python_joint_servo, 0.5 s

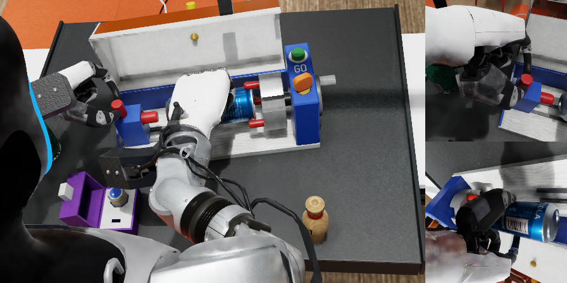R joints -39 -4 53 26 -70 52 11, 406 -18 58, 46 -4 -89, 88 14 45, 52, tips 11 71 185, 0 138 184, -11 83 117, -28 85 117, -46 87 119. L joints -43 56 -48 4 -15 23 -4, 386 108 93, 13 -58 -81, -99 -11 -8, 17, tips 6 -86 182, -4 -121 179, -16 -83 118, -33 -83 117, -51 -87 118. Camera -117 -199 740, 55 19 -81, 11 -98 -16
right.servo_j([-0.682, -0.069, 0.928, 0.460, -1.226, 0.899, 0.191])
right.gripper.move(0.052)
right.move_thumb(0.011, 0.071, 0.185)
right.move_index(0.000, 0.138, 0.184)
right.move_middle(-0.011, 0.083, 0.117)
right.move_ring(-0.028, 0.085, 0.117)
right.move_little(-0.046, 0.087, 0.119)
left.servo_j([-0.759, 0.978, -0.841, 0.073, -0.265, 0.403, -0.070])
left.gripper.move(0.017)
left.move_thumb(0.006, -0.086, 0.182)
left.move_index(-0.004, -0.121, 0.179)
left.move_middle(-0.016, -0.083, 0.118)
left.move_ring(-0.033, -0.083, 0.117)
left.move_little(-0.051, -0.087, 0.118)

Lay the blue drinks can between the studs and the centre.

right.servo_j([-0.666, -0.120, 0.908, 0.423, -1.208, 0.870, 0.190])
right.gripper.move(0.004)
right.move_thumb(0.011, 0.070, 0.185)
right.move_index(0.000, 0.137, 0.184)
left.servo_j([-0.757, 0.985, -0.839, 0.065, -0.268, 0.430, -0.062])
left.gripper.move(0.000)
left.move_index(-0.004, -0.120, 0.178)
